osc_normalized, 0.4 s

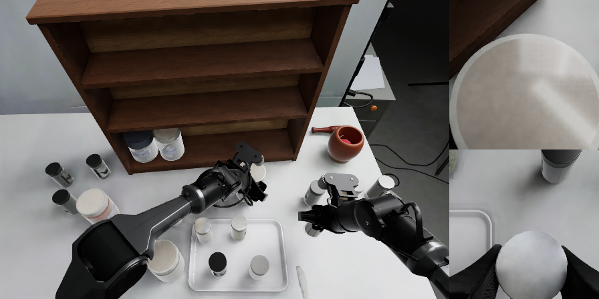R 240 -243 142, 35 10 -93, -8 -99 -13, 42. L 389 -88 95, 44 -46 -77, -72 -70 1, 80. Camera 9 -3 778, 58 -2 -81, -6 -100 -2

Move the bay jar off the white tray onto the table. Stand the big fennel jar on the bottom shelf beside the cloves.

[0.019, -0.143, -0.062, -0.021, 0.041, -0.459, 1.00, -0.036, -0.180, -0.050, -0.031, -0.054, 0.021, 0.23]
